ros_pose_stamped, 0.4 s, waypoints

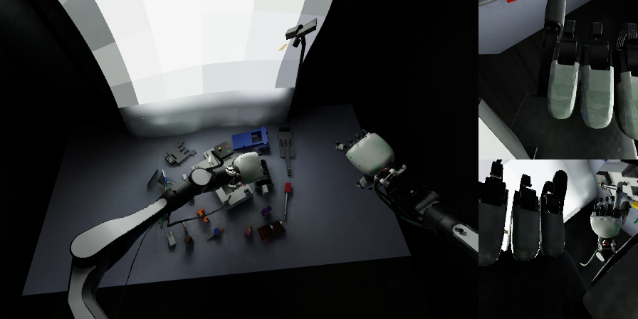R 440 -355 250, 11 54 -84, -86 -36 -35, 95, tips 45 138 66, 54 16 78, 21 75 0, 32 74 -16, 44 72 -32. L 502 -46 107, -7 -12 -99, 29 -95 9, 82, tips 34 -127 68, 38 -22 79, 16 -76 5, 30 -74 -7, 46 -73 -20. Camera 135 9 953, 45 -5 -89, -11 -99 0
right_pose: {position: {x: 0.4401, y: -0.3550, z: 0.2498}, orientation: {x: -0.820, y: 0.495, z: 0.095, w: 0.270}}
right_gripper: {position: 0.0950}
right_thumb: {thumb_x: 0.0452, thumb_y: 0.1376, thumb_z: 0.0665}
right_index: {index_x: 0.0540, index_y: 0.0163, index_z: 0.0783}
right_middle: {middle_x: 0.0209, middle_y: 0.0752, middle_z: 0.0001}
right_ring: {ring_x: 0.0320, ring_y: 0.0740, ring_z: -0.0158}
right_little: {little_x: 0.0439, little_y: 0.0723, little_z: -0.0323}
left_pose: {position: {x: 0.5016, y: -0.0462, z: 0.1068}, orientation: {x: 0.987, y: 0.143, z: -0.044, w: 0.053}}
left_gripper: {position: 0.0816}
left_thumb: {thumb_x: 0.0339, thumb_y: -0.1267, thumb_z: 0.0685}
left_index: {index_x: 0.0378, index_y: -0.0220, index_z: 0.0793}
left_middle: {middle_x: 0.0155, middle_y: -0.0756, middle_z: 0.0048}
left_ring: {ring_x: 0.0305, ring_y: -0.0744, ring_z: -0.0071}
left_little: {little_x: 0.0458, little_y: -0.0729, little_z: -0.0197}

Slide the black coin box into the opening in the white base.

right_pose: {position: {x: 0.4400, y: -0.3551, z: 0.2496}, orientation: {x: -0.820, y: 0.495, z: 0.095, w: 0.270}}
left_pose: {position: {x: 0.5252, y: -0.1221, z: 0.0619}, orientation: {x: 0.999, y: 0.052, z: 0.005, w: -0.007}}
left_gripper: {position: 0.0785}
